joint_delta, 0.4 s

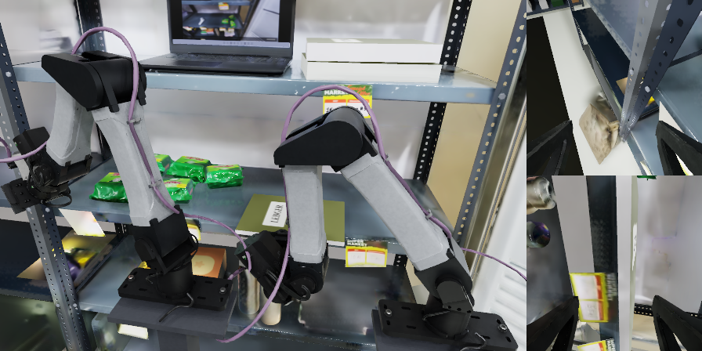R joints 81 132 35 56 72 -48, 207 59 10, 98 8 -21, 21 0 98, 60. L joints 69 106 47 27 3 2, 179 670 93, 35 77 -54, 91 -42 0, 70. Camera -458 0 498, 90 14 -42, 16 -99 2

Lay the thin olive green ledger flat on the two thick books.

R498506499509569492499 L501501499498504498500
